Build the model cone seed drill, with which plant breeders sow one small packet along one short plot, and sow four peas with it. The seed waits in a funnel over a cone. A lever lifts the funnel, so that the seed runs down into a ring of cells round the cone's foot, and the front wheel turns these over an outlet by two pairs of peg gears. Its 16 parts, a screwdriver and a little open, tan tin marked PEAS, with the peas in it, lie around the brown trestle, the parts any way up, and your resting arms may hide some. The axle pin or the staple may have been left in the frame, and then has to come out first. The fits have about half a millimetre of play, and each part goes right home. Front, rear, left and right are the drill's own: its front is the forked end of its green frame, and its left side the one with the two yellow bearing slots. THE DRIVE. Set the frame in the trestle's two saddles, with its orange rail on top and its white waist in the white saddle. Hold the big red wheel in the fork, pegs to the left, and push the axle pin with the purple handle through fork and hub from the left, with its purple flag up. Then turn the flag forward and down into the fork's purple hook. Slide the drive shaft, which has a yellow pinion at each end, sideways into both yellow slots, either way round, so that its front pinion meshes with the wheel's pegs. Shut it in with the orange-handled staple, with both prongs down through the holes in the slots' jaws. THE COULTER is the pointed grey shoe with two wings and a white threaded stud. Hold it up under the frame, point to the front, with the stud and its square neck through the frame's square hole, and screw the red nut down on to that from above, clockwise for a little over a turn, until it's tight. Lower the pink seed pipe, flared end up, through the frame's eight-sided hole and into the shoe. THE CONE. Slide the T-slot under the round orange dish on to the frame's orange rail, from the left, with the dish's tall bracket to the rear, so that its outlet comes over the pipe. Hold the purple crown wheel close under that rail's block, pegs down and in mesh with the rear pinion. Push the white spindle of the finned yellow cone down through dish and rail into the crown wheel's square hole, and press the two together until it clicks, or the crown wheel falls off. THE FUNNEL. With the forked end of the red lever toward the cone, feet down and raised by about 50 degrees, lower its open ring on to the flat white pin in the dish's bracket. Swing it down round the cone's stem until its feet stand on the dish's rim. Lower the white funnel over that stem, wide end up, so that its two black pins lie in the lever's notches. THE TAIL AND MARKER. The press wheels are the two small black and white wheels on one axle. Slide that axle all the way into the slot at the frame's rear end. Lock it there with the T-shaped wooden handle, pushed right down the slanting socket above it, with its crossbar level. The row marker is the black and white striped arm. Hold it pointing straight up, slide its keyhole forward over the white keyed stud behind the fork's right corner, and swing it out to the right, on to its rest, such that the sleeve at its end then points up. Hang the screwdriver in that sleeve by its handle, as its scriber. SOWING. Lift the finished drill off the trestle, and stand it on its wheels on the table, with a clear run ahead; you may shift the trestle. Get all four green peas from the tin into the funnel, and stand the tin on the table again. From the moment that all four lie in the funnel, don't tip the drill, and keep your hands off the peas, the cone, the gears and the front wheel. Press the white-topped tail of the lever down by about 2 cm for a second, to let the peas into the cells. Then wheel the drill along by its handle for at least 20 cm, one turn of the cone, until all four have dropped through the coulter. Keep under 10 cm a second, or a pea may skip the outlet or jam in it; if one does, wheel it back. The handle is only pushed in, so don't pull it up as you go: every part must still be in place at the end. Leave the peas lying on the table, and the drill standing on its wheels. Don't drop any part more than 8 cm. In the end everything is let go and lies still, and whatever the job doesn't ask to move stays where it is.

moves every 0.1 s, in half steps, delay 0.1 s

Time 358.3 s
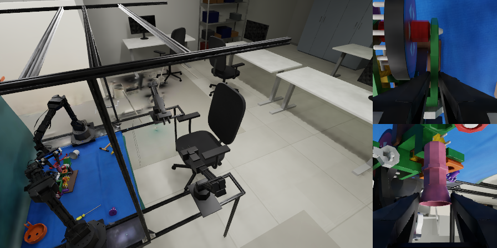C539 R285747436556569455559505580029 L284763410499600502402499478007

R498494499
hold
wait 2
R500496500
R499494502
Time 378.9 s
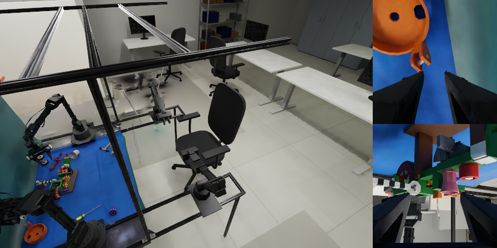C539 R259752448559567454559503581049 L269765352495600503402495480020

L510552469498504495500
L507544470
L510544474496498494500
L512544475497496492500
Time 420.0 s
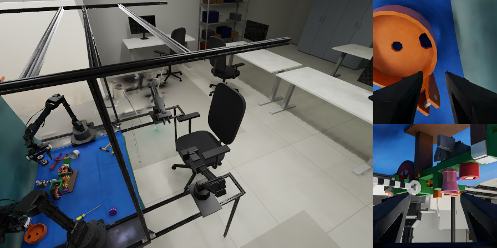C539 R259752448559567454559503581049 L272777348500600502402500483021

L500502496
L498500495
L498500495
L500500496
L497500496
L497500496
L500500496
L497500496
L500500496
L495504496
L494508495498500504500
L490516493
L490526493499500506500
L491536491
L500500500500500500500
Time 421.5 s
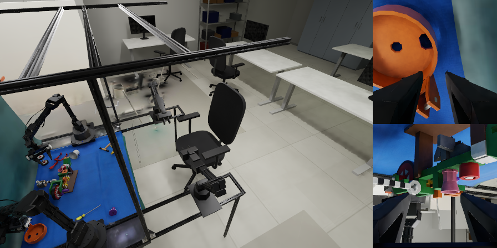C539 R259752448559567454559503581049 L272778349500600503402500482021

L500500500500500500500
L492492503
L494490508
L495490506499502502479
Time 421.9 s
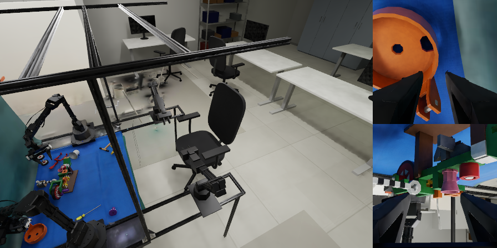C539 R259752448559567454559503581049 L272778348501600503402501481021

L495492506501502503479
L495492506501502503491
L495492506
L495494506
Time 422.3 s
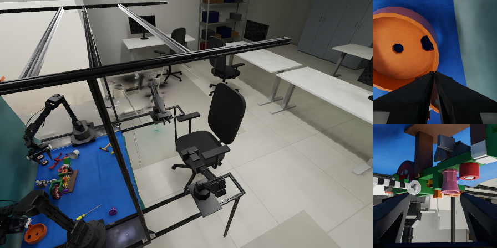C539 R259752448559567454559503581049 L272778348501600503402501481000

L495494506
L495494506
L495494506
L495494506
L495494506
L495494506
L495494506
L495494506
L495494506
L496494505
L496496503
L499496502
L499496502
L497496501
L499496502
L497496501
L497496501
L497496501
L499496502
L499496502
L499496502
L499496502
L499496502
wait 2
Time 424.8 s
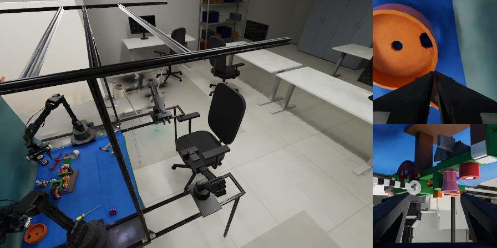C539 R259752448559567454559503581049 L272777349500600503402501482000

hold
L498500499500500500522
L501502498500500500522
L501500498500500500515
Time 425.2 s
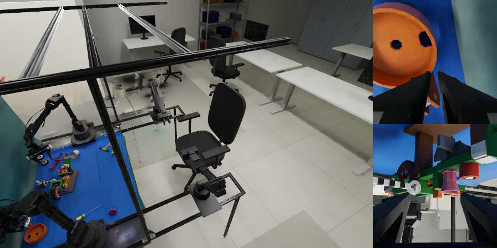C539 R259752448559567454559503581049 L272777349500600503402500482013

hold
hold
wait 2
L504482502499500497500
L509464504498502495500
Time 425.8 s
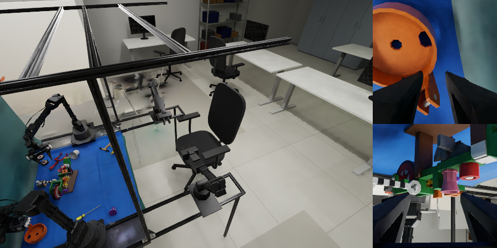C539 R259752448559567454559503581049 L272776349500600503402500483021

L510448502
L510446502
L504452502501498498500
L498458504501498503500
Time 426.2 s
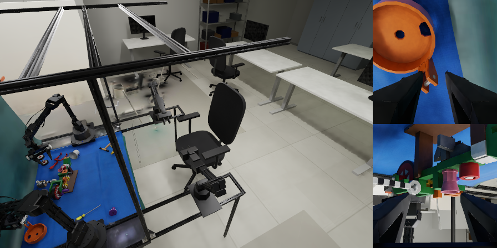C539 R259752448559567454559503581049 L271766349499600502401500484021

L501476503
L504492502
L504502500
L506504501
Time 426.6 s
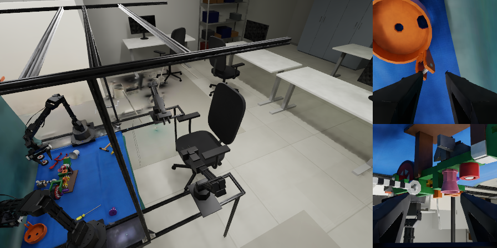C539 R259752448559567454559503581049 L270762350497600503401498484021

L506504501
L504504500
L504504502
L504504502
L504504502
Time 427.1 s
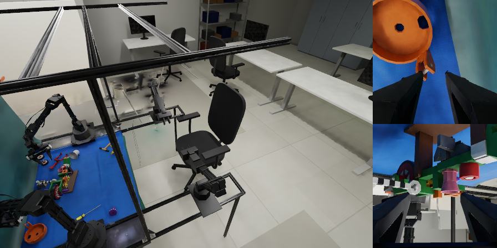C539 R259752448559567454559503581049 L271762349498600503401498483021

L502504501
L502504501
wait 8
L514504504500504504500
L525504507501506512500
L524524500501504507500
L514536493499502502500
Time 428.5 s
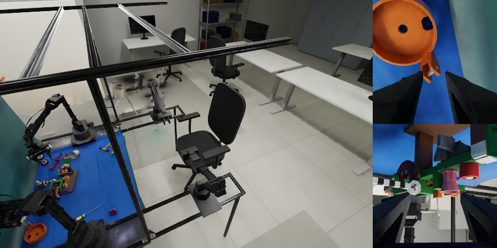C539 R259752448559567454559503581049 L273764350495600503401496484021

L510546489497500496500
L509544486
L506532487498498495500
L501528489
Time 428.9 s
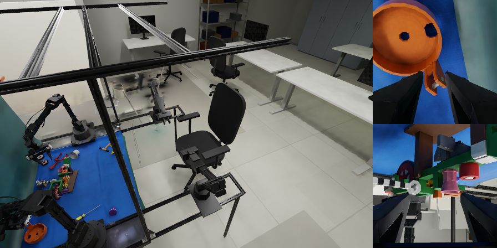C539 R259752448559567454559503581049 L274770349495600502401496484021

L494524493
L492522494
L490518493499500497500
L487514494
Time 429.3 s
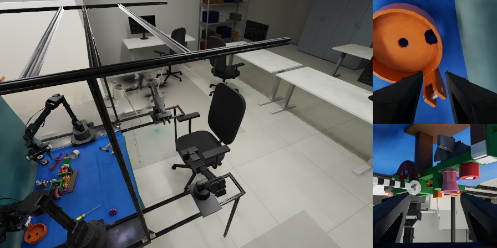C539 R259752448559567454559503581049 L274774349498600502401498483021

L485512495
L483512494498500499500
L486506493
L490502493
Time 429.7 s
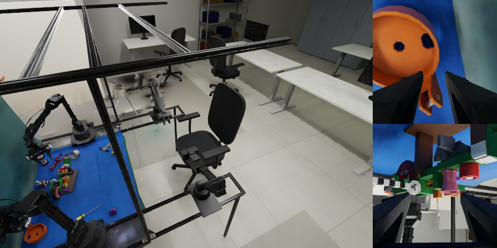C539 R259752448559567454559503581049 L272776348499600502401500483021

L494498495
L493498497
L495498496
L495498496
L495498496
L497498496
L497498496
L497498496
L497498496
L497498496
L496498498
L496498498
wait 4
L492510498
L487522499502500505500
L490534498
L500500500500500500500
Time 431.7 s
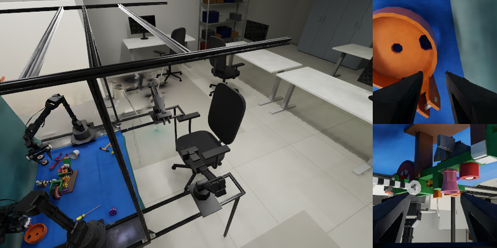C539 R259752448559567454559503581049 L272777348500600501401500483021

L500500500
L501488498
L498492499
L498494499501498503479
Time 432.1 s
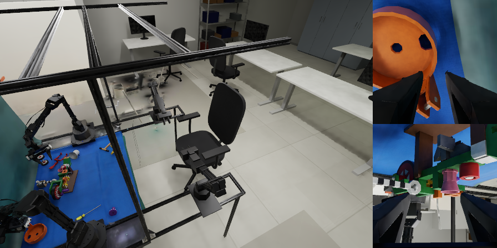C539 R259752448559567454559503581049 L272777348501600501401501484021

L497494501501498503479
L498494499501498503491
L497494501
L497494501
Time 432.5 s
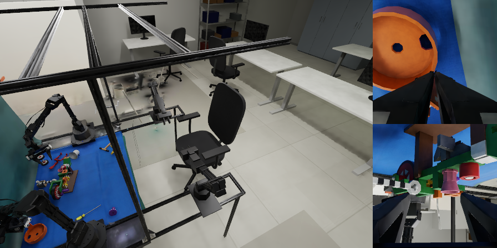C539 R259752448559567454559503581049 L272777348501600501401501484000

L497494501
L497494501
L497494501
L497494501
L497494501
L497494501
L497494501
L497494501
L497494501
L497494501
L497494501
L497494501
L497494501
L497494501
L497494501501500503522
L497494501501500503522
L497494501501498503515
L497494501
L497494501
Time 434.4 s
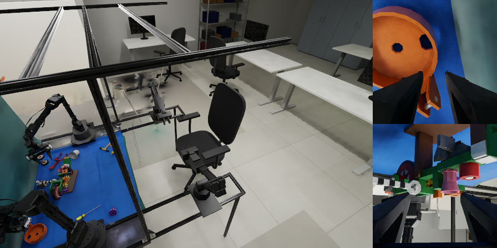C539 R259752448559567454559503581049 L272777348501600501401501484021

L497494501
L497494501
L505480498501500498500
L512464497500500496500
L510446498
L505434503
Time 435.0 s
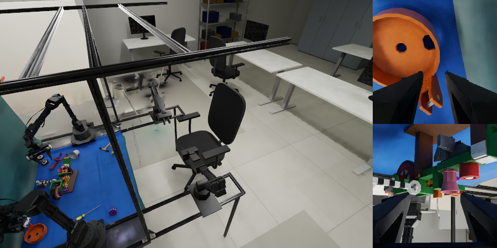C539 R259752448559567454559503581049 L273773347503600500401503484021

L497436505502498505500
L490440506502500510500
L492460507501500507500
L495476506
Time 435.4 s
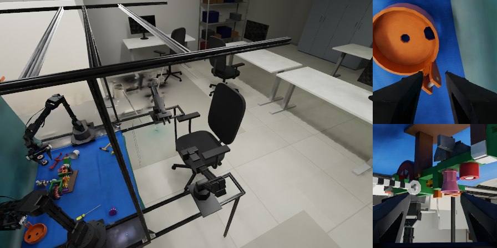C539 R259752448559567454559503581049 L272766348502600501401502483021

L497484505
L497486505
L496486505
L496486505
L496486505
L497488505
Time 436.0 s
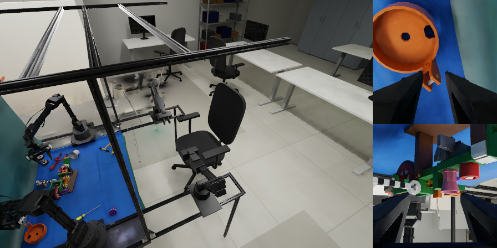C539 R259752448559567454559503581049 L272765348502600501401502484021

L496488503
L498490504
L498492504
L500494504
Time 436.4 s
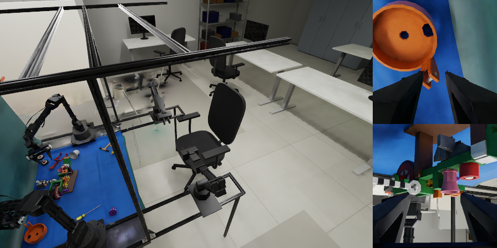C539 R259752448559567454559503581049 L272764348501600501401501483021

hold
hold
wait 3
L513502506502502505500
L524504511503504512500
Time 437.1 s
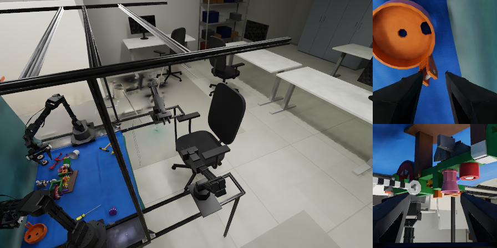C539 R259752448559567454559503581049 L271763348498600501401499483021

L526530506502502505500
L524552500
L521562497501500489500
L520560496501500487500
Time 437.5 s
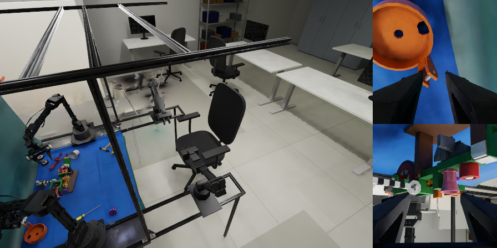C539 R259752448559567454559503581049 L273766348491600502402492483021

L517548497501500487500
L512542499501500489500
L506540501499500488500
L504538502499500488500
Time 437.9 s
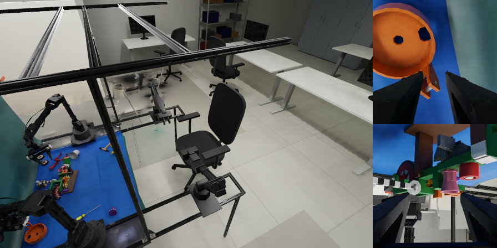C539 R259752448559567454559503581049 L273770348494600502402494482021

L502534501500500491500
L497528501502500492500
L495528502502500492500
L496528503500500491500
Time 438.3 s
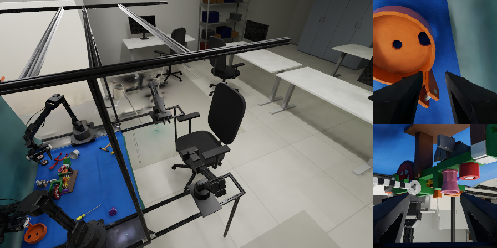C539 R259752448559567454559503581049 L271774347496600502402497482021

L499522502499500493500
L500516500
L501514498
L501514498
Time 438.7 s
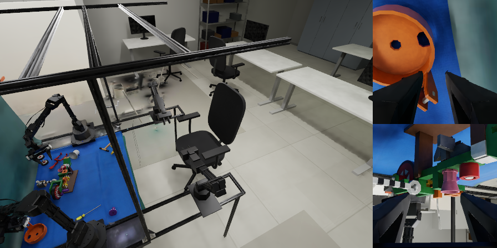C539 R259752448559567454559503581049 L271775348498600502402498482021

L501514498
L501514498
L501510498
L502510496
L502510496
L502510496
L502510496
L502510496
L502510496
L502510496
L502510496
L502510496
L499516497500500500500
L495524497
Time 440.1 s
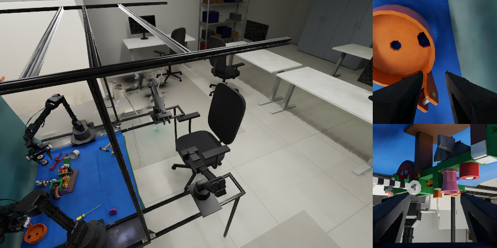C539 R259752448559567454559503581049 L271775348498600502402499482021

L495538496
L496550494
L498554490
L500500500500500500500
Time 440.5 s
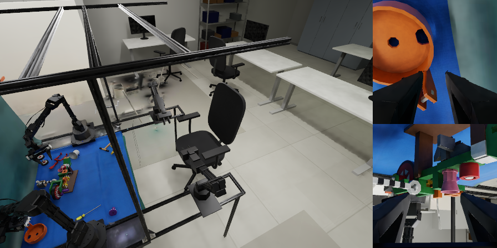C539 R259752448559567454559503581049 L271776349496600503402497481021

L500500500
L499488493
L501492494
L500496496500500500479
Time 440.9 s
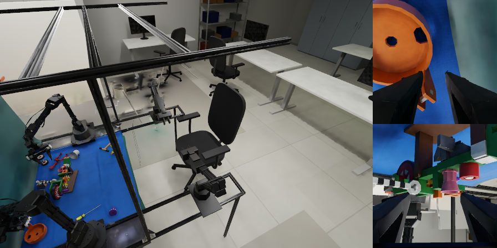C539 R259752448559567454559503581049 L271776350496600503402497482021

L499498497500500500479
L500498496500500500491
L500496496
L500498496
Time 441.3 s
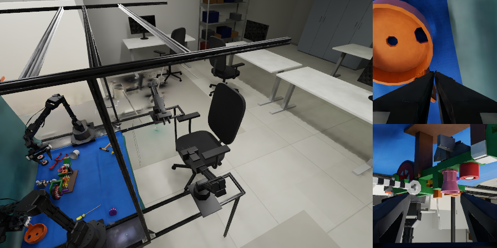C539 R259752448559567454559503581049 L271776350497600502402497482000

hold
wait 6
L501498498500498500522
L499498497500498500522
L499500497500498500515
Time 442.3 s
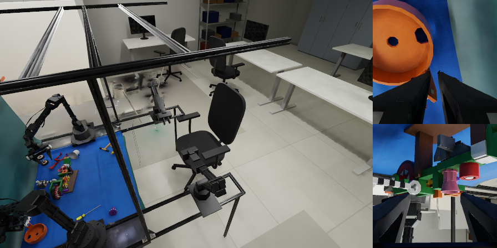C539 R259752448559567454559503581049 L271776349497600502402497482013

hold
hold
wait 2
L506484496499500497500
L513468495499500493500
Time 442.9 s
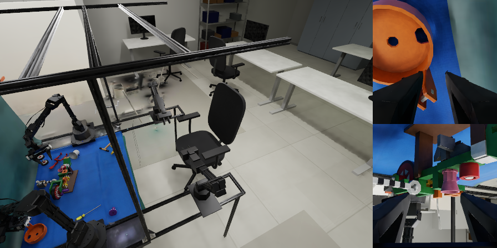C539 R259752448559567454559503581049 L271775349497600502402498482021

L511452496499500493500
L507444503
L499446506501504503500
L492450507501504507500
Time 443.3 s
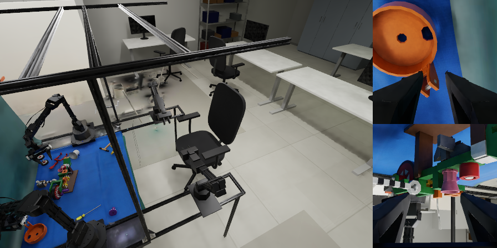C539 R259752448559567454559503581049 L272767348500600502402500481021

L494470508500504504500
L497486507
L497496507
L497498507
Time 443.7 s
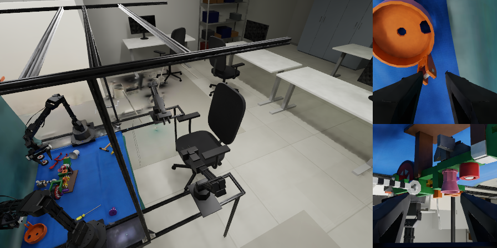C539 R259752448559567454559503581049 L271763348498600502402499481021

L497498507
L497498507
L497498507
L497498507
L497498507
L497498507
L497498507
L497498507
L497498507
L510500511501506507500
L524502516501508512500
L526530510500506504500
L528558507499506493500
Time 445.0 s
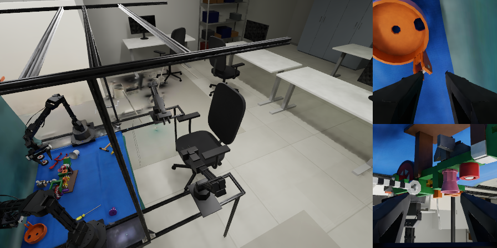C539 R259752448559567454559503581049 L272761348490599503402491481021

L524568505499504488500
L523568507500504487500
L523552508500504487500
L517546510500506487500
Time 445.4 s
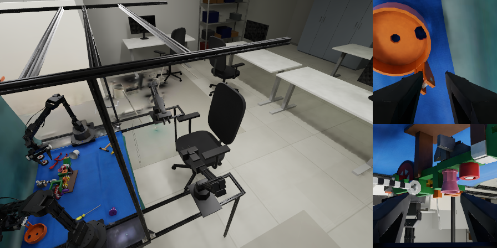C539 R259752448559567454559503581049 L272768347491600502402492481021

L512544512500506487500
L509542513500506487500
L507538512499504488500
L503532512500504491500
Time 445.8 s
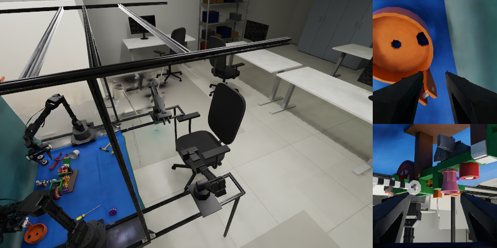C539 R259752448559567454559503581049 L272771346494600502402495481021

L500532513500504491500
L497532512500504491500
L498528508499504493500
L498520504
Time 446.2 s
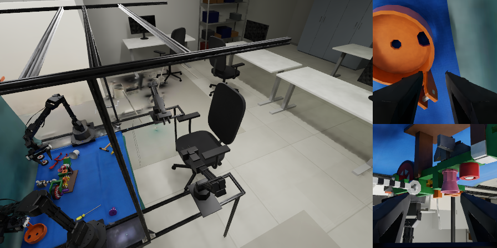C539 R259752448559567454559503581049 L271773348497600502402497482021

L500500500500500500500
L500500500
hold
hold
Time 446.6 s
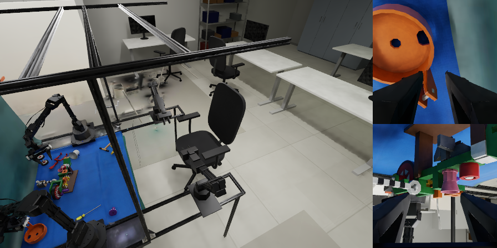C539 R259752448559567454559503581049 L271773348497600502402497482021

L505498503
L511494505
L520488509501502498500
L533486515
L534488522503492499500
L531494528504482502500
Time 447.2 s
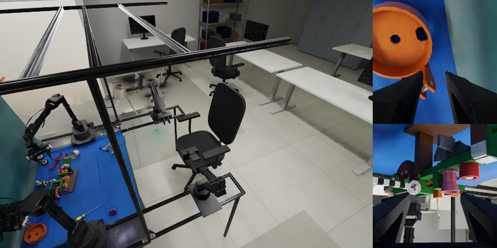C539 R259752448559567454559503581049 L272769348493600503402494479021

L527506532508474502506
L525514536512472503506
L522520533513470501510
L519522531513470500507
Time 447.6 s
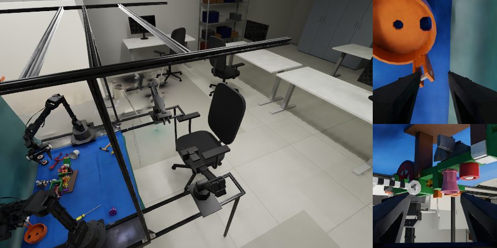C539 R259752448559567454559503581049 L273767350487599505409490460028

L516524532513470500509
L517526530513468500507
L518526528514468498505
L516524527514468498500
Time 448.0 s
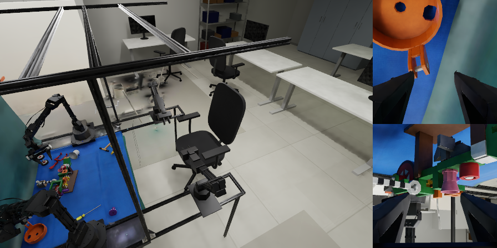C539 R259752448559567454559503581049 L272768352480597510423490437039

L516526527514468498500
L516524527514470498500
L521526525513474495500
L526526525514476493500
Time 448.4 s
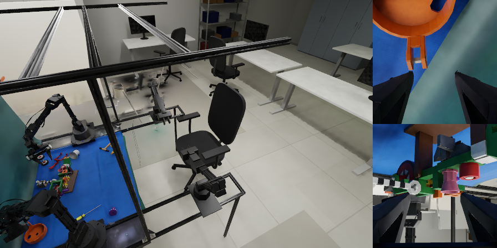C539 R259752448559567454559503581049 L271769354475596512437493423039

L526524524511488492500
L526522521504498491500
L525522518502502492500
L523520517502502492500
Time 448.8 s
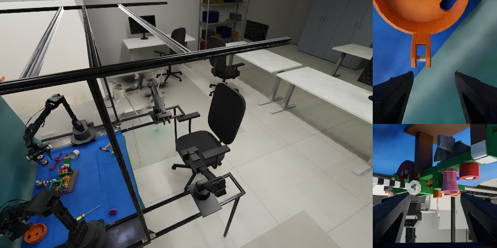C539 R259752448559567454559503581049 L271769355473595514444497417039

L523520517502504492500
L523520517502504492500
L519518516501504494500
L513512510
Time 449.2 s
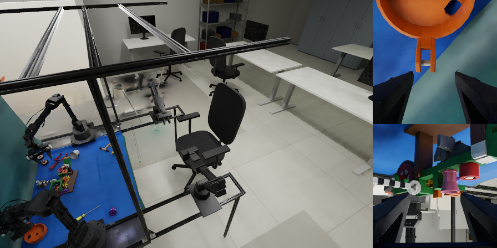C539 R259752448559567454559503581049 L273770356475596515444498417039

L506508505
L504506502
L502504501
hold
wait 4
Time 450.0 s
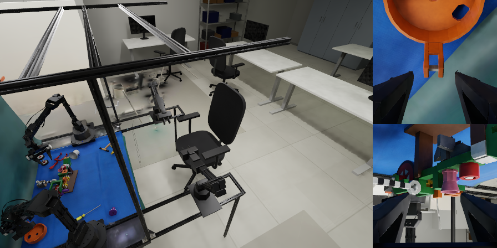C539 R259752448559567454559503581049 L274772357476596515443499418039

hold
L493510501
L488520503501500503500
L489530506
L490534506
L495526506
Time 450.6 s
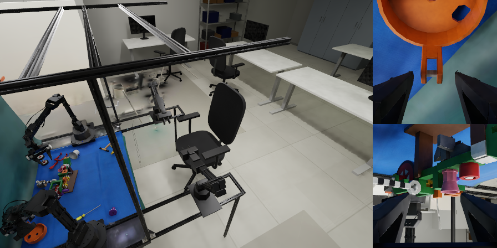C539 R259752448559567454559503581049 L273776357476596516444499417039

L496522505
L496522505
L496516503
L498514504
